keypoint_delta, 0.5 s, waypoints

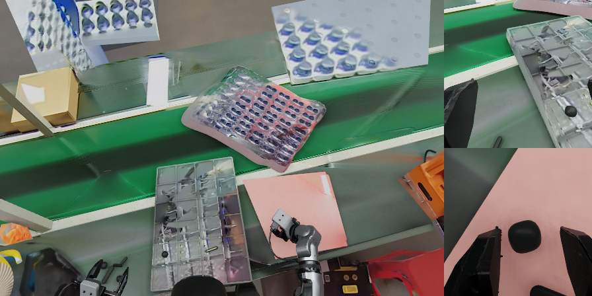R 186 1116 232, -46 81 37, 62 0 78, 42. L -337 939 75, 25 27 93, 97 -4 -25, 80. Camera 1138, -1 90 45, 100 1 0

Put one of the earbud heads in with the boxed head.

R498512499502499501496500494 L500500500
